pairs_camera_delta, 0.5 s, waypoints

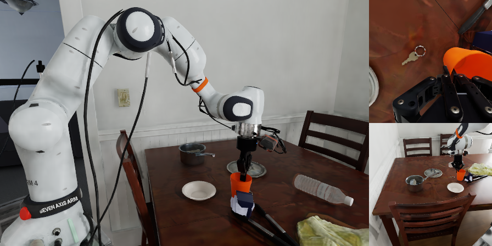R 231 215 810, -5 99 14, -53 9 -84, 7. Camera 494, -3 -97 -23

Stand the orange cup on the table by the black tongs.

position x=+8 y=+17 z=-1 rotation rx=-1.4 ry=-1.8 rz=-0.8 grip=-7
